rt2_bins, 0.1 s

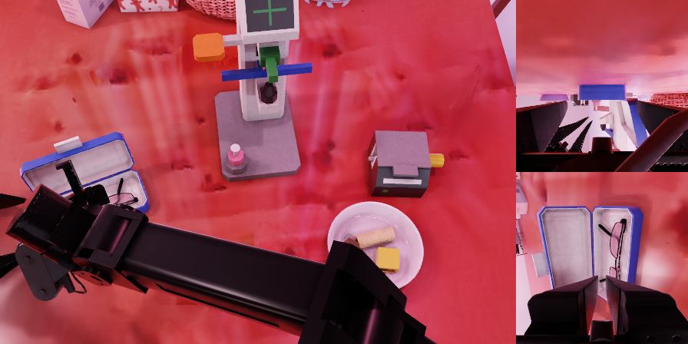R 293 243 69, 61 35 -71, -65 -29 -70, 9. L 277 354 30, 38 -82 -42, 91 42 1, 87. Camera 0 0 711, 48 1 -88, 2 -100 0

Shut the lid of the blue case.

0 134 129 132 139 136 132 229 128 128 128 128 128 128 0
